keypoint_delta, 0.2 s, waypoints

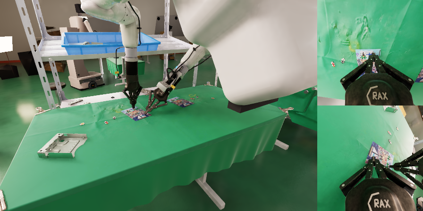R -62 366 743, -64 71 -31, -76 -50 41, 0. L -138 364 817, -3 100 3, 76 0 65, 0. Camera 381, 0 40 92, 100 0 0

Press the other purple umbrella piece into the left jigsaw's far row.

R499500500501500500501500500 L500503499501500500500500500
